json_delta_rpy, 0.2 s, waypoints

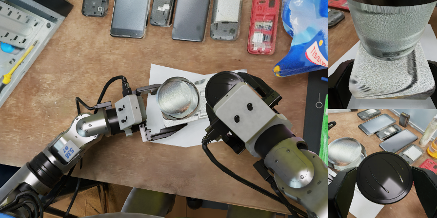R 222 -114 158, 62 61 -49, 70 -71 0, 60. L 212 0 22, 25 -90 -36, -96 -27 0, 67. Camera 162 -197 709, 6 31 -95, 2 -95 -31

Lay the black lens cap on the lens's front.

{"right": {"position": {"x": -0.3, "y": 0.5, "z": 0.4}, "rotation": {"roll": -0.5, "pitch": -0.3, "yaw": 0.3}, "grip": 0.53}, "left": {"position": {"x": -2.2, "y": -5.1, "z": -5.4}, "rotation": {"roll": -0.4, "pitch": 0.2, "yaw": -0.4}, "grip": 0.61}}
